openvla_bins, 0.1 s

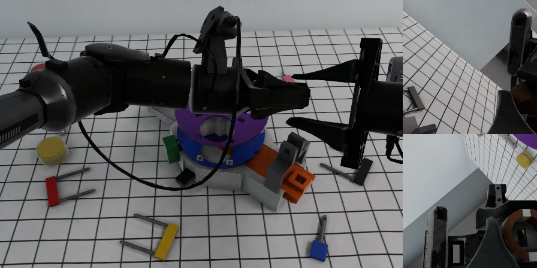R 123 -46 446, -82 -18 55, -8 98 20, 48. L 114 -49 445, 98 4 19, 18 21 -96, 32. Camera 581, -2 -63 -77

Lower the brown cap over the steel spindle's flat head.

128 128 128 127 128 127 15 128 128 128 128 128 128 0
